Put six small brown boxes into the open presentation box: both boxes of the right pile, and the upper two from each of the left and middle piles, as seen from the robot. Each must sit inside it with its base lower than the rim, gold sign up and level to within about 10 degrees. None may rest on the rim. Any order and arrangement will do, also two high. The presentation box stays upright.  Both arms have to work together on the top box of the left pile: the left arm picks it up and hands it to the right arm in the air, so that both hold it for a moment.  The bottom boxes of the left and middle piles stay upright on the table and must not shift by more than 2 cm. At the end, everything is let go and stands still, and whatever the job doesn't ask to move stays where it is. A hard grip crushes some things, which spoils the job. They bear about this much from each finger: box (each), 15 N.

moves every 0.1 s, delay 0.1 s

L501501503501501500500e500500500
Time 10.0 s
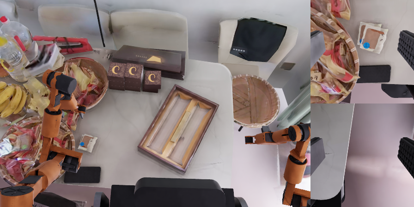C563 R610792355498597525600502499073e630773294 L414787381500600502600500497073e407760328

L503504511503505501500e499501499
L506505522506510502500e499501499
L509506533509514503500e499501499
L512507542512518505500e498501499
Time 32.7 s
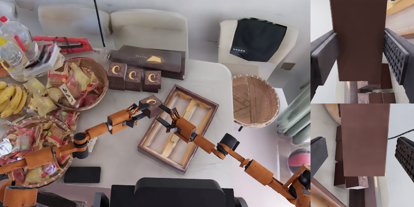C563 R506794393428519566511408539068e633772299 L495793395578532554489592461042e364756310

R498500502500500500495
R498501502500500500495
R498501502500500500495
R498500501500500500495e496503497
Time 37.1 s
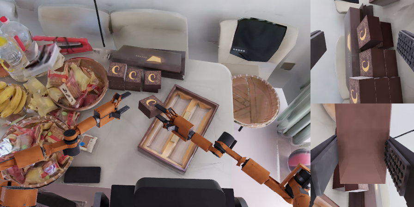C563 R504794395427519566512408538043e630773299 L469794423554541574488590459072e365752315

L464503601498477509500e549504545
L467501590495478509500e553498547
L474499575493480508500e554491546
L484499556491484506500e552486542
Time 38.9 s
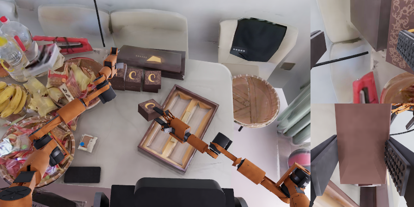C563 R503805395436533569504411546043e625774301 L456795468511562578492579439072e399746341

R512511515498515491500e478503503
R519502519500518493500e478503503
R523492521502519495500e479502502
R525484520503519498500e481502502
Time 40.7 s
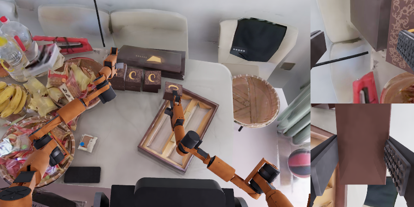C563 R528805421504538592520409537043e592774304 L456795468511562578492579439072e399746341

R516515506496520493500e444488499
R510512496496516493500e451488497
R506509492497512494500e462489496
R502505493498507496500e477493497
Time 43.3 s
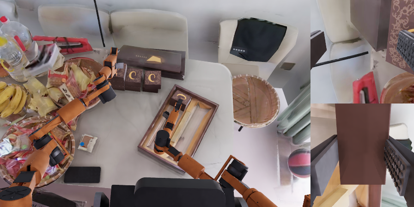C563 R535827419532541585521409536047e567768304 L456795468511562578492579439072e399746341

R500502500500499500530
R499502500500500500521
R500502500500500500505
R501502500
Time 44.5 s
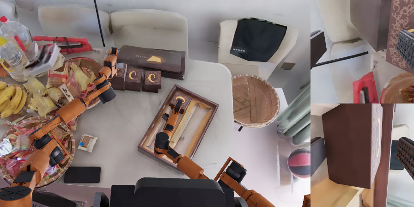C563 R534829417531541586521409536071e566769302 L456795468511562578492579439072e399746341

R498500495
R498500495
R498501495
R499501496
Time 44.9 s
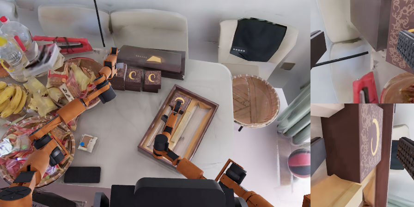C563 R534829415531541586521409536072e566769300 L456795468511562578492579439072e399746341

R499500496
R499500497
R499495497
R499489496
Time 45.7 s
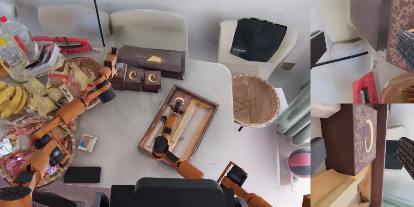C563 R532826413531541586520409536072e567771299 L456795468511562578492579439072e400746342

hold
L501501506
L502502512
L502500509
L502500509
L502502512e512499503
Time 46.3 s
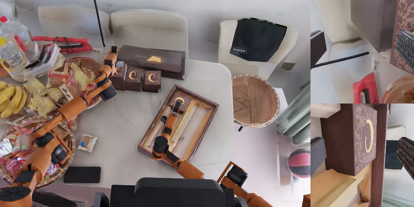C563 R532826413531541586520409536072e567771299 L456797472511562578492578438072e403744343

L503500508e510501502
L502501508
L502502512
L502500508
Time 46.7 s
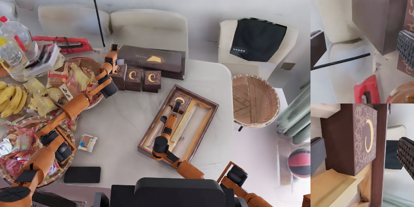C563 R532826413531541586520409536072e567771299 L456798476511562578492578438072e406743345

L502501508
L501502512
L502500509
L502504505
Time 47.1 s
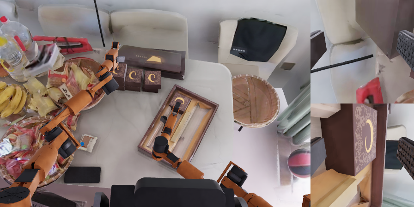C563 R532826413531541586520409536072e567771299 L457798479511562578492578439072e410741347

L501511504
L501510501
L502506498
L501503494
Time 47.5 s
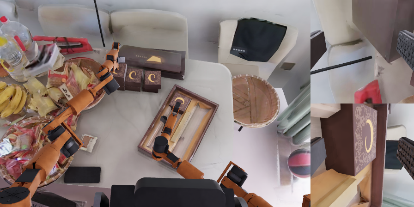C563 R532826413531541586520409536072e567771299 L457801480511562578492579439072e411741346

L500501491
L500501490
L498501490
L499501490
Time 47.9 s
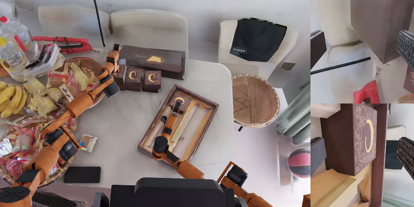C563 R532826413531541586520409536072e567771299 L458801476511562578492579439072e409744344

L499501491
L499501491
L499500491
L499501494
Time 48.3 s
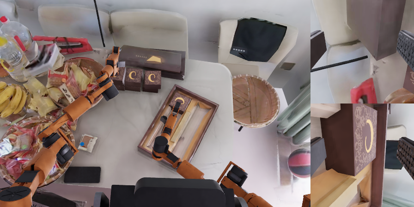C563 R532826413531541586520409536072e567771299 L457801472511562578492579439072e406746343

L500496499
L501491501
L500489500
L499487498
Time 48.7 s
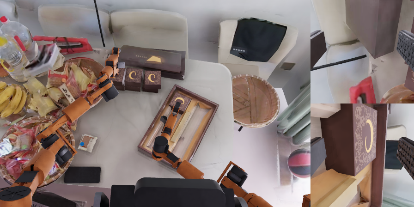C563 R532826413531541586520409536072e567771299 L457799472511562578493579439072e405746342

L499488496
L499488496
L500493498
L500498500
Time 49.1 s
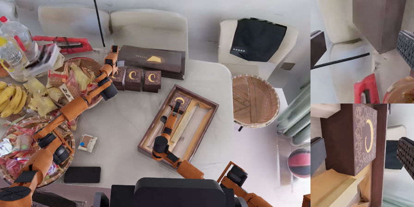C563 R532826413531541586520409536072e567771299 L457795470511562578493579439072e403746342

hold
hold
L498500499e497502498
L492501495503499502500e491505494
L486501489506498503500e483510488
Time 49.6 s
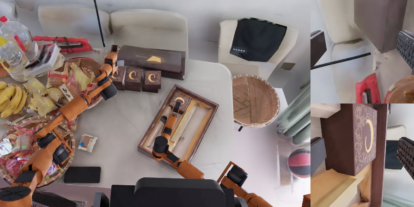C563 R532826413531541586520409536072e567771299 L455793470510559580492581442072e399747340

L482502482507498505500e477513483
L481501476509497505500e473514479
L485498470511498504500e470514476
L490496463512500502500e467514472
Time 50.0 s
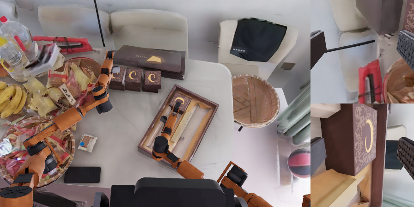C563 R532826413531541586520409536072e567771299 L449793461504549587490587452072e390751333

L496493459512501500500e467512471
L502491456511503498500e470509472
L506489456510504496500e472506474
L507491460508503496500e477504478
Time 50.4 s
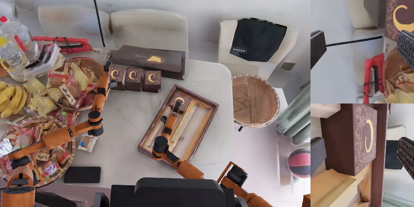C563 R532826413531541586520409536072e567771299 L449788441509532594494595469072e377756323

L507492468506503496500e484502484
L504495481503502497500e490501490
L501499493e496500496
hold
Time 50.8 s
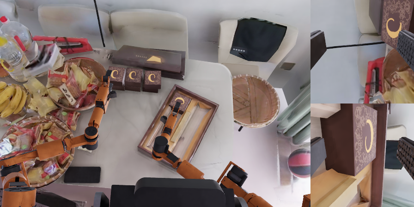C563 R532826413531541586520409536072e567771299 L451786434513528595497596472072e373756318

hold
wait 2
L500503503501500500500e503503498
L500513510503500500500e510510495
L501529516503499499500e520518491
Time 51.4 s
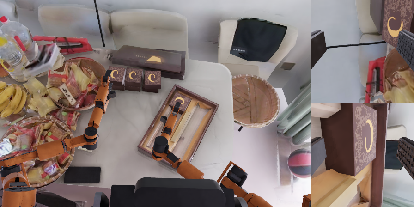C563 R532826413531541586520409536072e567771299 L450788436512526596497597475072e375759317

L503544516e527523488
L503553510499501501500e528523486
L503553503497501502500e524519487
L502539499497501501500e517512491
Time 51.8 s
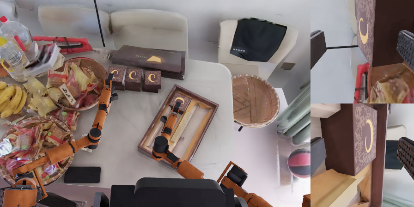C563 R532826413531541586520409536072e567771299 L451809441512527596496596474072e383766313

L502515499e507505496
L501502499
hold
hold
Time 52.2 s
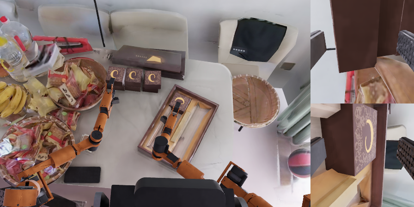C563 R532826413531541586520409536072e567771299 L451813441513528595496596473072e386768311

hold
L501500505
L502500510
L503500511e513505500
L504498512e515505500
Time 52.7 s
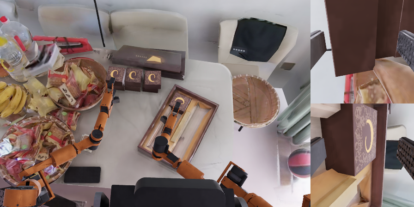C563 R532826413531541586520409536072e567771299 L452812444513527595496596473072e388768312

L504500511
L504500511
L502498509
L502499506
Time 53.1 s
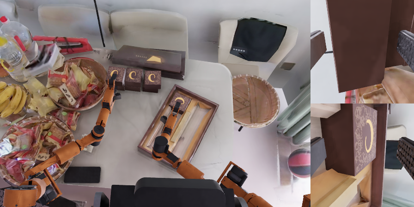C563 R532826413531541586520409536072e567771299 L453813448513528595496596472072e392769313

L501500505
L501499505
L500497503500499500495e504502499
L500495500500499500495e503503497
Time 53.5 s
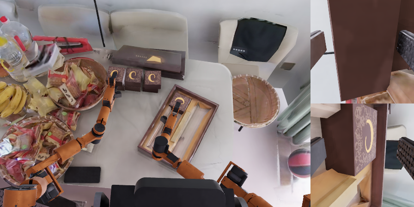C563 R532826413531541586520409536072e567771299 L453812450512528595496596473072e393769314

L501495499500500499495
L501496499500500500495
L500495500500500500495
L500494500500500500495
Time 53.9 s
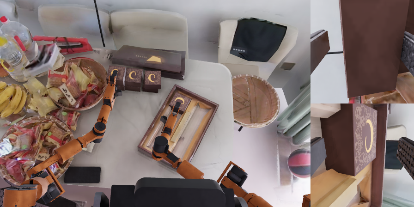C563 R532826413531541586520409536072e567771299 L454810450512527595497596473064e394769314

L500495499500500500495
L501495499500500500495
L500497500500500500495
L500499500500500500495
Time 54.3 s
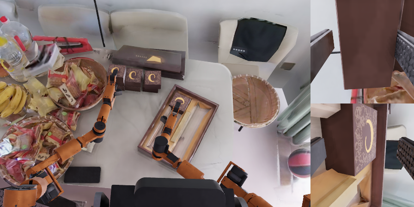C563 R532826413531541586520409536072e567771299 L454808449512527595497596473056e393769314

L500500500500500500495
L500500500500500500495
L500500500500500500495
L500500500500500500495
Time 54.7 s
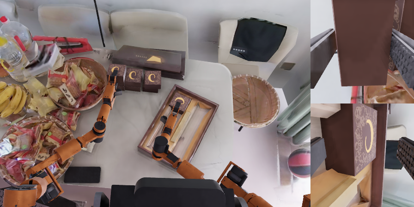C563 R532826413531541586520409536072e567771299 L454808449512527595497596473049e393769314

L500500500500500500495
L500500500500500500495
L501495499500500500495
L501490498500500500495
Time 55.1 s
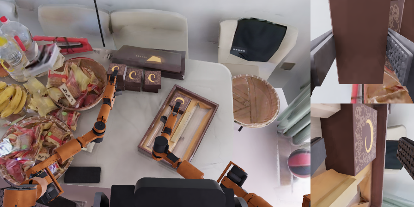C563 R532826413531541586520409536072e567771299 L454806449512527595497596473043e392768314

L501488497500500500495
L501488497500500500495
L501494499500500500495e501502497
L500499500500500500508e503503496
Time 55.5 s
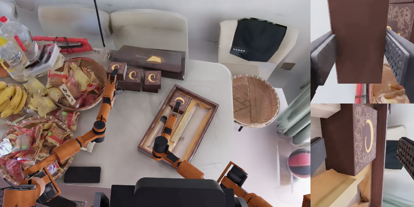C563 R532826413531541586520409536072e567771299 L454803449512527595496596473042e391768314

hold
hold
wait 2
L507500496499503499500e496499499
L524499486498511498500e486496498
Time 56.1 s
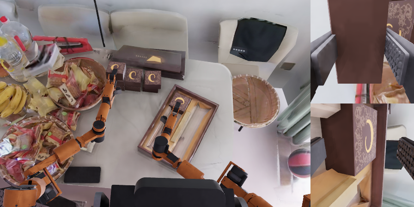C563 R532826413531541586520409536072e567771299 L458802447517528595496596472042e388767313

L545497470496520496500e474492497
L559495450493527495500e464487496
L565491430492532493500e459483495
L562486416492532491500e459481493
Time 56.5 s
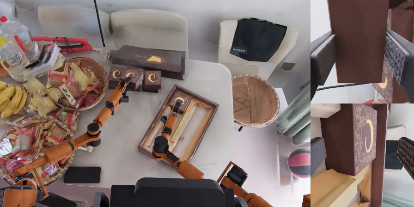C563 R532826413531541586520409536072e567771299 L479800427550533580492594467042e378764312

L552482413493529491500e464481494
L537482425494523492500e472484495
L519487453496514495500e482489496
L506495482498505498500e493496499
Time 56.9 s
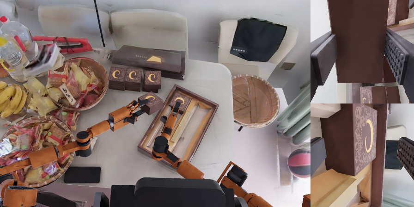C563 R532826413531541586520409536072e567771299 L496793397577532555490592462042e367758310

L501500497
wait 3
R499500499e502501499
R497499498499498502500e506503498
R494497497498496503500e513507496
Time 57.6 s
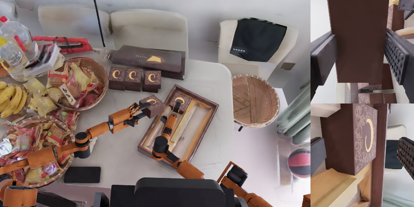C563 R531825413529542586521410537072e570772298 L496793396578532554490592461042e366757310

R493496495498495504500e516509494
R490491493498493505500e520510492
R490486491498492505500e524512490
R491481490499491505500e527512489
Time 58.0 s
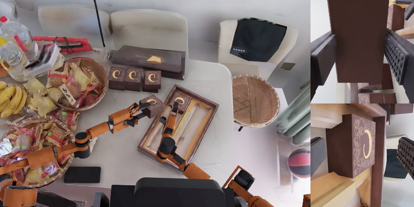C563 R527821410518546587522412542072e577775295 L496793396578532554490592461042e366757310

R491475487500489505500e529512487
R493469485501488505500e531512485
R494465483503488505500e530511484
R496462481504489504500e529509484
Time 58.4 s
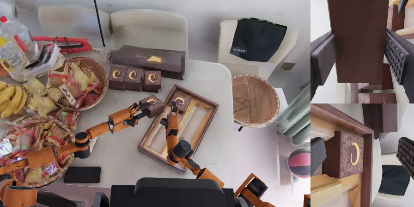C563 R523808404499544590520412543072e588780289 L496793396578532554490592461042e366757310

R497462480504490502500e526507485
R498464480505490502500e523505487
R499470482505492502500e521504488
R501477486503494501500e515503491
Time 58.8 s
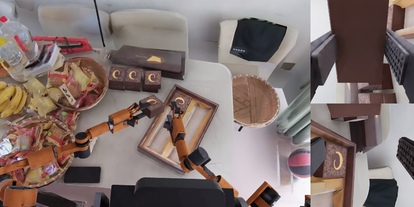C563 R522793396485537592517410540072e597783283 L496793396578532554490592461042e366757310

R500486491502496500500e508501495
R500495496e503500498
hold
hold
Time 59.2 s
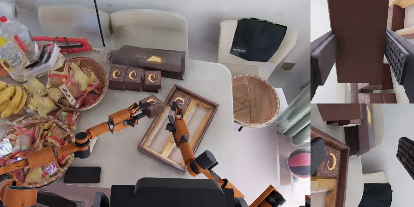C563 R522789394482536592516409538072e601783282 L496793396578532554490592461042e366757310

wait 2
R496500500500498500500e503500502
R486502500502492501500e514498508
R476504499503485503500e529496515
R473505497504480504500e539493520
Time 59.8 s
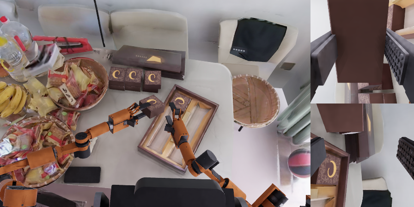C563 R514790394466532589513408538072e610781285 L496793396578532554490592461042e366757310

R476506494503478505500e545489522
R485506491502480506500e546487521
R494502491501484507500e542486518
R500501493500488506500e533487513
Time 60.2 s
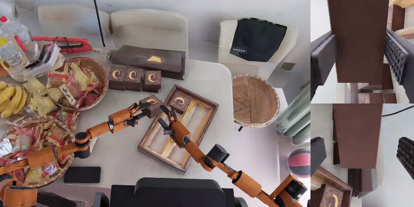C563 R507791390442526578510408538072e623778291 L496793396578532554490592461042e366757310

R502500497500493503500e520491508
Re508496503
hold
hold
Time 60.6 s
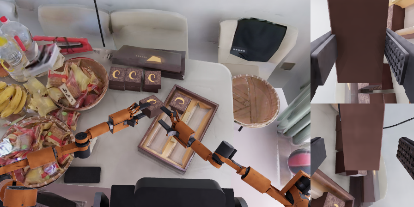C563 R508791389437524574510408539072e630775294 L496793396578532554490592461042e366757310

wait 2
R498500502
R496501504
R496501504
R496501503500500501500
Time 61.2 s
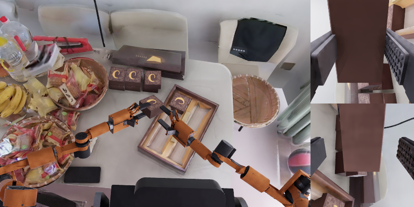C563 R507792391437524574510408539072e629775294 L496793396578532554490592461042e366757310

R496501503e493504495
R496501503e493504495
R496501502
R498500501
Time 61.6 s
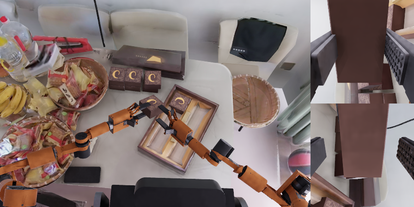C563 R505792392437524574511408539072e627776294 L496793396578532554490592461042e366757310

R499500502500499500495
R498501502500499500495
R498501503500500500495e494503495
R498501502500500500495e493504493
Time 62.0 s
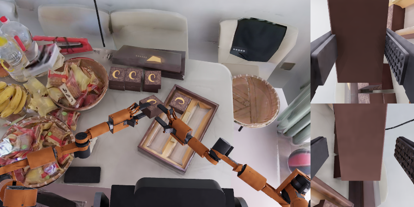C563 R505793393437524574510408538067e626776295 L496793396578532554490592461042e366757310

R498501501500500501495
R498500502500500501495
R498500502500500500495
R499500502500500500495
